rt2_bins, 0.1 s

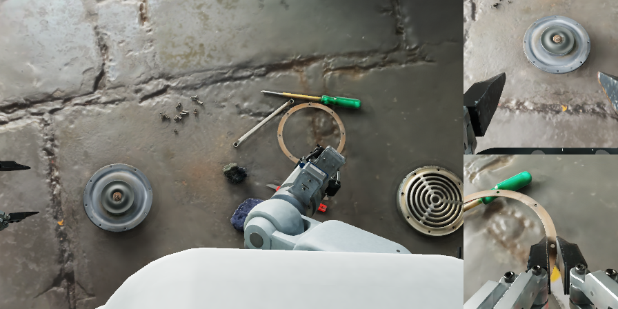R 381 -172 54, 59 -47 -66, -60 -80 3, 9. L 267 395 172, 21 -66 -72, -95 -30 0, 83. Camera 97 30 1192, 24 1 -97, 4 -100 0

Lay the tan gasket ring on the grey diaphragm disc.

0 126 138 132 128 128 142 255 128 128 128 128 128 128 46
